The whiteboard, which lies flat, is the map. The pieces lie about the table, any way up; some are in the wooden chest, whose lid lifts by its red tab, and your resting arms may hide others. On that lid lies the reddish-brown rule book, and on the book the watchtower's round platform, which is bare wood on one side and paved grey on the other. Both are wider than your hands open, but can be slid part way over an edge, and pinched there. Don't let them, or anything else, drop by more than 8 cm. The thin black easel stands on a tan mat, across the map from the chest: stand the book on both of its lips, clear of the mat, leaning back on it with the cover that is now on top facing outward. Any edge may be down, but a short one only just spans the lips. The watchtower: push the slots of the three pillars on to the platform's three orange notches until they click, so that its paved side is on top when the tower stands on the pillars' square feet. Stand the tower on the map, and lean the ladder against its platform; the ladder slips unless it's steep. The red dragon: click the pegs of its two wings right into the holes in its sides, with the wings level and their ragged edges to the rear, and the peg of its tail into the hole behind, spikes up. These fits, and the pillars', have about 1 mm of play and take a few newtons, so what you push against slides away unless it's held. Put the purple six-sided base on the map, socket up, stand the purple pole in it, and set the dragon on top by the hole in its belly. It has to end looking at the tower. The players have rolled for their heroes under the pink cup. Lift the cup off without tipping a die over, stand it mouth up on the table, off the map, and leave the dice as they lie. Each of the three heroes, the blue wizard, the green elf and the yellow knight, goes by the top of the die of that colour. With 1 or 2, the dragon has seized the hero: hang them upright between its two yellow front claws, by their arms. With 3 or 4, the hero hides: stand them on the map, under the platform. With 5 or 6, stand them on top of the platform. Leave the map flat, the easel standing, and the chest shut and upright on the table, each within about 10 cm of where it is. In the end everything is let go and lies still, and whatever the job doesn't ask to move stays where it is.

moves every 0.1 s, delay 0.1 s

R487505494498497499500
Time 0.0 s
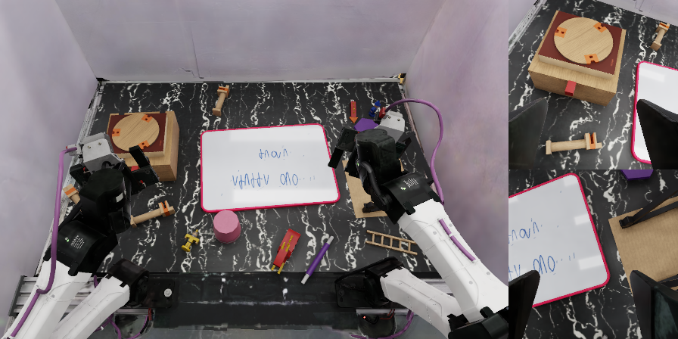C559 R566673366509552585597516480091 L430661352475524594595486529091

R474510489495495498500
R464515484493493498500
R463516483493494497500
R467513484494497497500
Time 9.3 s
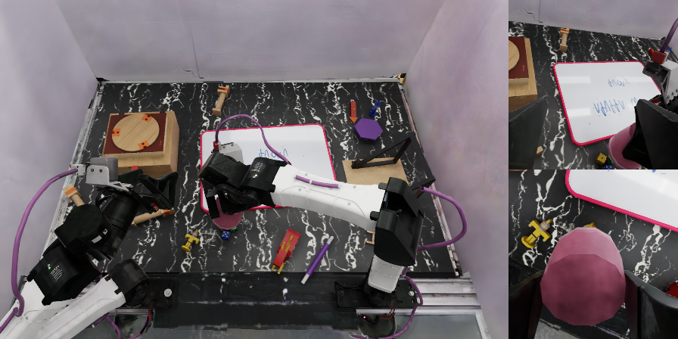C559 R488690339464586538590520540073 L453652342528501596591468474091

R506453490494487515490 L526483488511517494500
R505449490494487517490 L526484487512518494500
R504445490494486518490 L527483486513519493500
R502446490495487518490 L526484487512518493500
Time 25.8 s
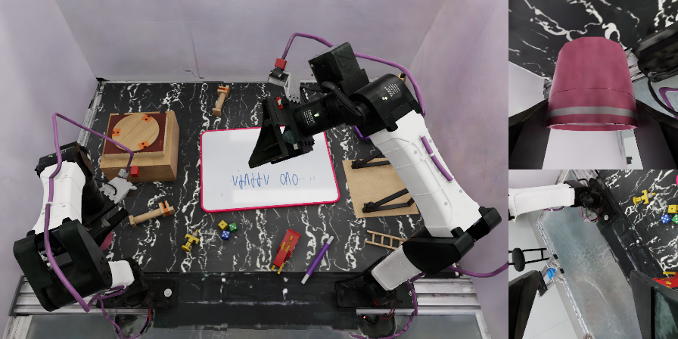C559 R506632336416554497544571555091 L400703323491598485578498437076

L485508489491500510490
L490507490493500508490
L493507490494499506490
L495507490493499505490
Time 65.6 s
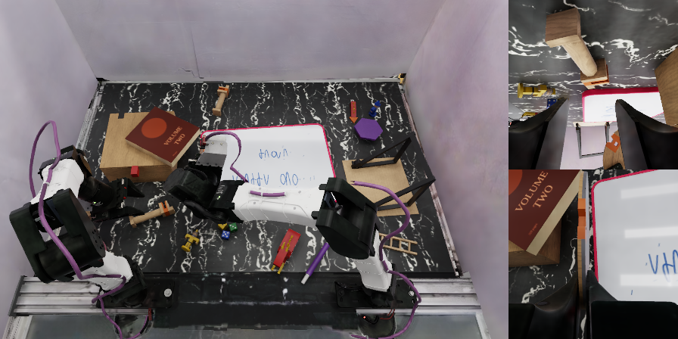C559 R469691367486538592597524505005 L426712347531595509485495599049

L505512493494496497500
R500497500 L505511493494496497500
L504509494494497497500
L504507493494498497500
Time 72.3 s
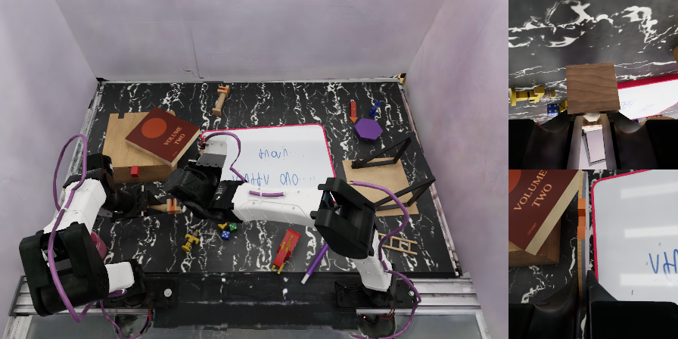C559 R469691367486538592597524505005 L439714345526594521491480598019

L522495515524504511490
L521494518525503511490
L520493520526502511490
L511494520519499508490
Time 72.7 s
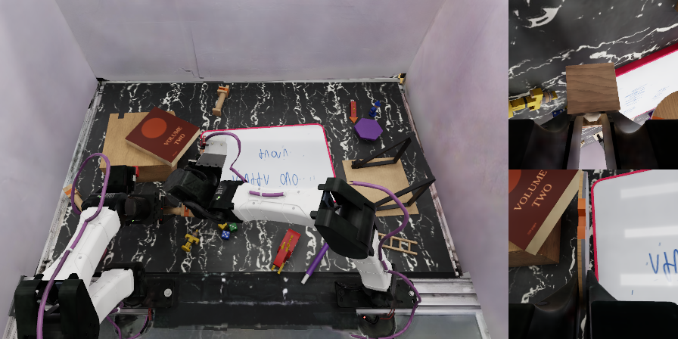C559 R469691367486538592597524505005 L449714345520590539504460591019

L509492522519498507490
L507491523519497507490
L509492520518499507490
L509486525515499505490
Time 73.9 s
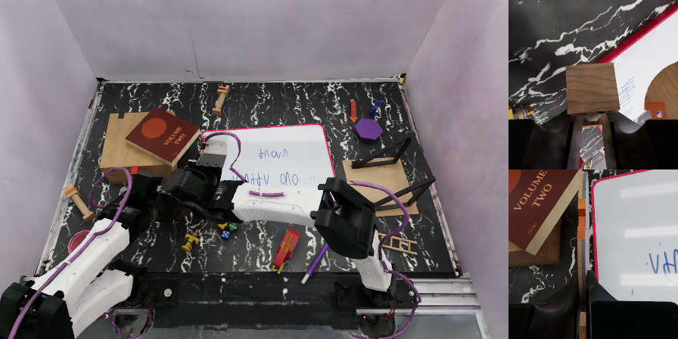C559 R469691367486538592597524505005 L455711352512581558514441579019

L501490511505499499490
L500496505
hold
L499503499
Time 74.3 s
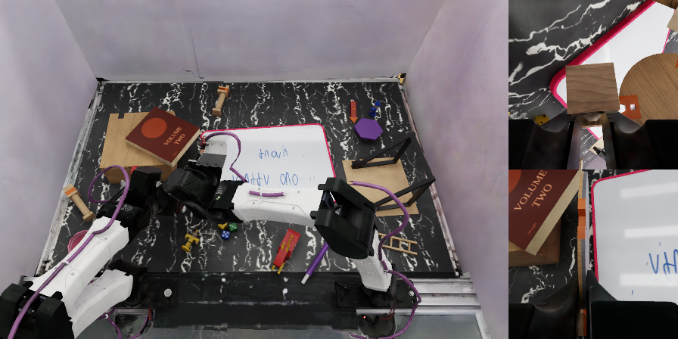C559 R469691367486538592597524505005 L456707355512577563513436576019

L499503498
L499503498
L499503498
L499503498
L500503498
L500503498
L500503498
L500502498
L500503498
L500503498
L499503498
L499502498
L499502498
L500503498
L500503498
L500502499
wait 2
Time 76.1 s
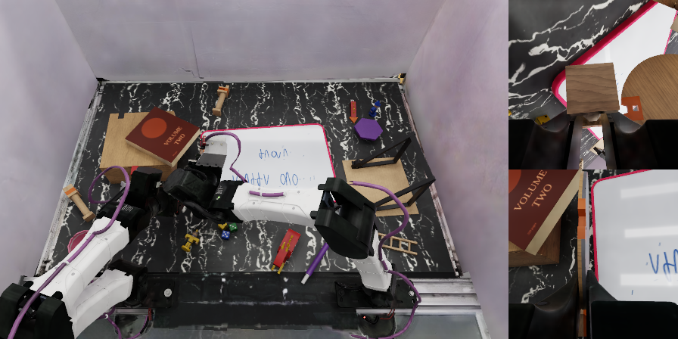C559 R469691367486538592597524505005 L456708355512577562513437576019

hold
L499498502
L499497505500500501490
L498496507
L499494508
L499489510
L500486510503500500490
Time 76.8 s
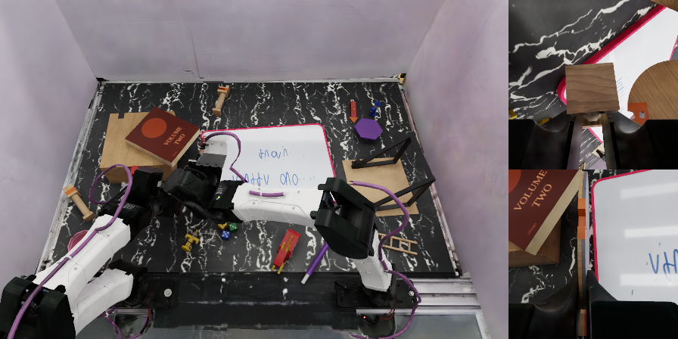C559 R469691367486538592597524505005 L455711354511580559513440579019

L500485510504500500490
L500487509504500500490
L500488508503500500490
L500488508503500500490
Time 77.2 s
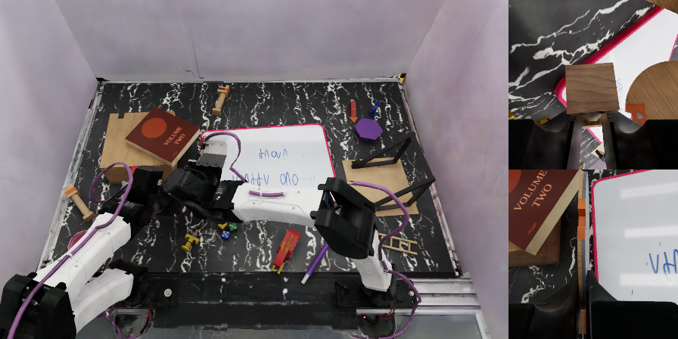C559 R469691367486538592597524505005 L455710355511580560513439578020

L500488508503500500490
L500490506
L499495503
hold
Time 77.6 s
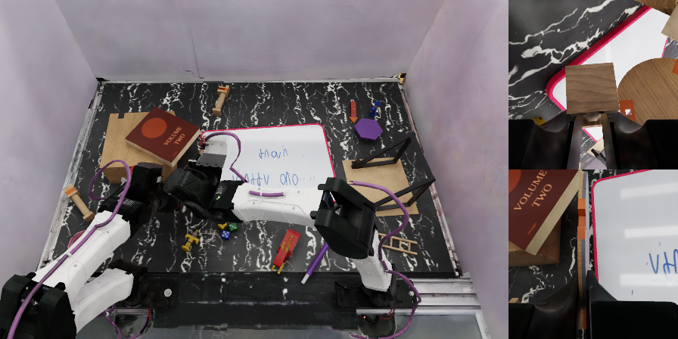C559 R469691367486538592597524505005 L456707357511578562512437577020

hold
hold
hold
hold
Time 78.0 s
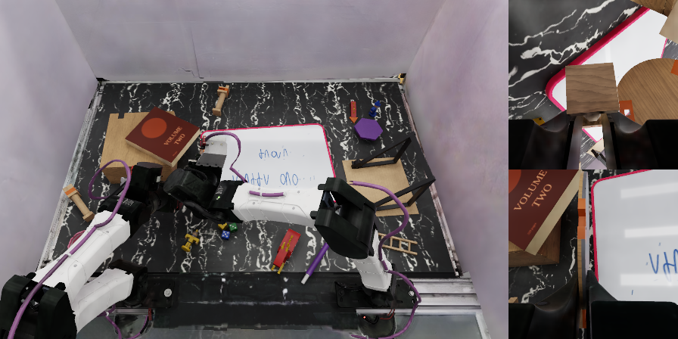C559 R469691367486538592597524505005 L455707357511578562512437577020

L500499501501501500490
L500498501502501500490
L500497502
L501496503
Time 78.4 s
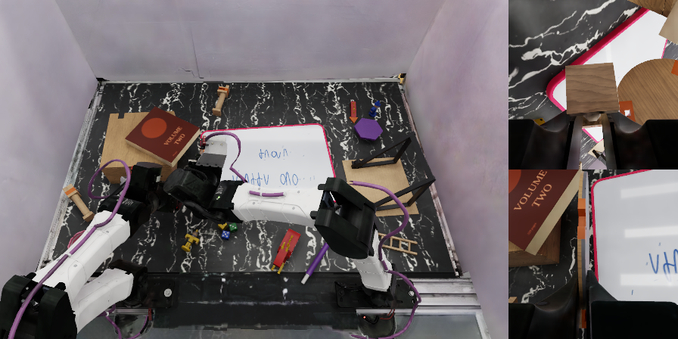C559 R469691367486538592597524505005 L455707357511578562513437577020

L501496504
L502495506
L502495506
L502496506
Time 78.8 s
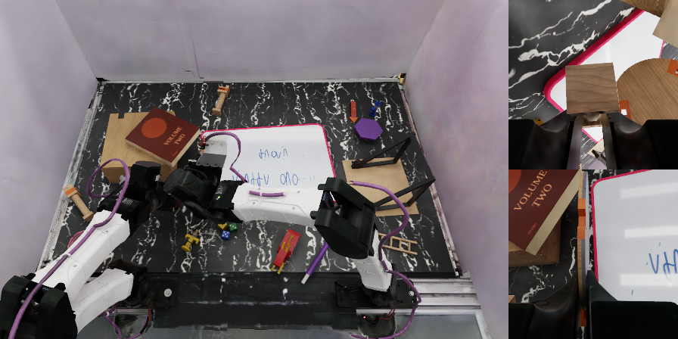C559 R469691367486538592597524505005 L455706358511577563514437576020

L502497504
L502498503
L502498502
L502498502
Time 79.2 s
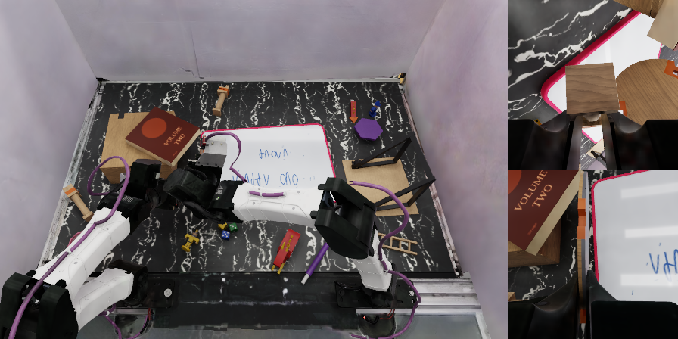C559 R469691367486538592597524505005 L455706359510577562514437576020

L502498502
L502498502
L502498502
L502498502
L502498502
L501498502
L501498502
L501498501
L501499501
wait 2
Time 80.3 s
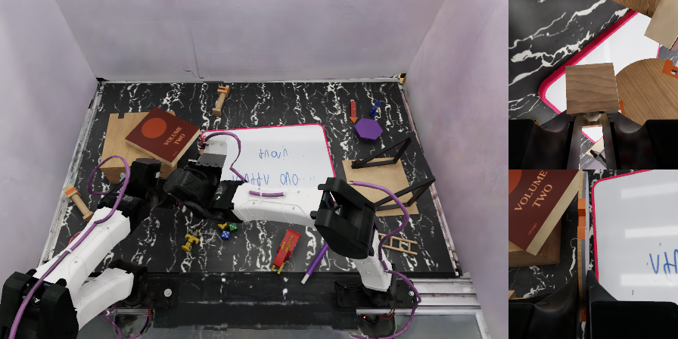C559 R469691367486538592597524505005 L455705359511577563514436576020

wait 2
L500501498
hold
L500501498
L500501498
L500501498
L500502498
L500502498
L500502498
L500500502
L500497505
L501495508
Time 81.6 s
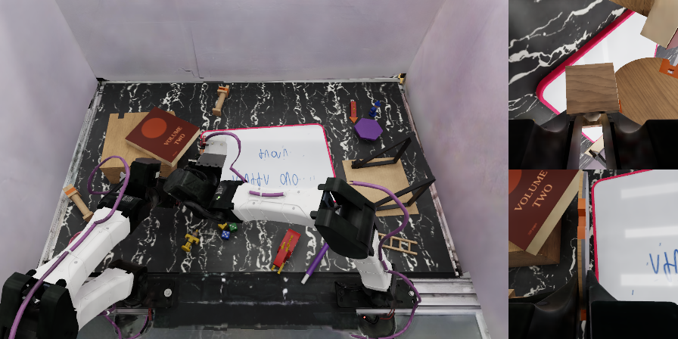C559 R469691367486538592597524505005 L455705360511576564513435575020

L501493510
L501492512
L501490514
L501490513
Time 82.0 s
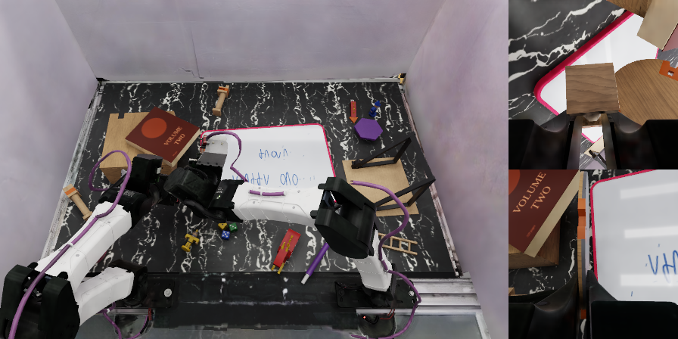C559 R469691368487537592597524504005 L456705361511578561514438577020

L500490511503500500490
R498501498 L499492507504499500490
R498501498 L498494505504499499490
R498501498 L498495504504500499490
R498501498 L499495504504500499490
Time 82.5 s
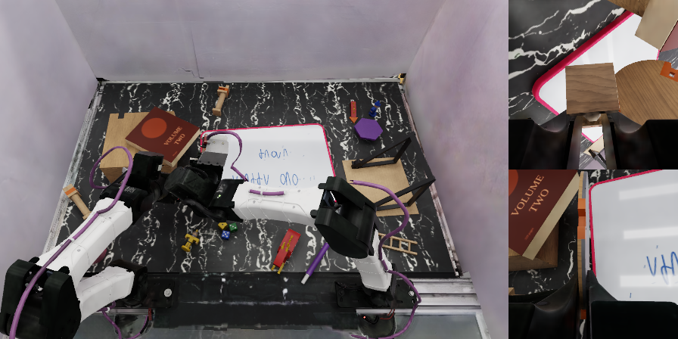C559 R470691368487537592597524504005 L456704361511579560514439578020

R498501498 L499495504504500500490
R499502498 L499496504504500500490
R499502498 L499496504504500500490
R499502498 L499496504503500500490
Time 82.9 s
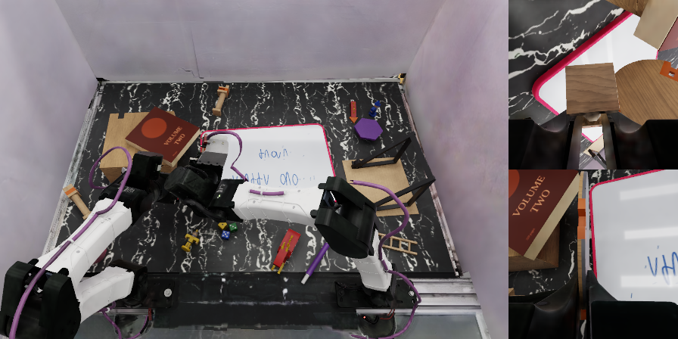C559 R469691368487537592597525504005 L456704361511579561514438577020

R499502498 L499496505503500500490
R499502499 L500497505503500500490
R499502499 L500497505503500499490
R499502499 L500497505
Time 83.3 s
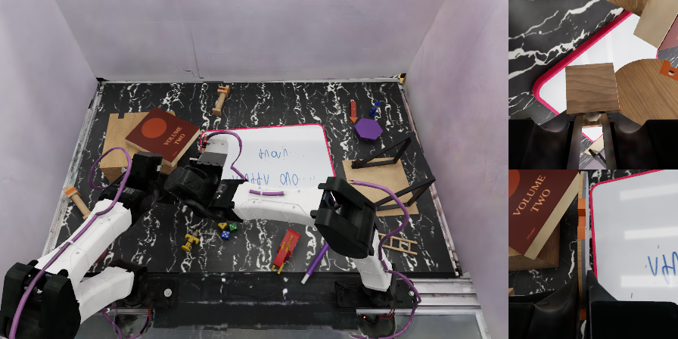C559 R469691368487537592597525504005 L456704361511578561514438577020

R499502499 L500497505
L500497504
L500497504
L500497504
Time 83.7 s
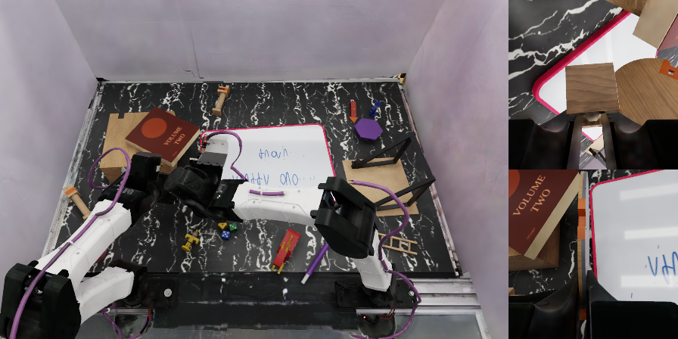C559 R469691368487537592597525504005 L456704361512578561515437577020

L500497504
L500497504
L500497504
L500497503
L500497503
L500497503
L500497503
L500497503
L500497503
L500497503
L500497503
L500496505
L500494507
L500496505
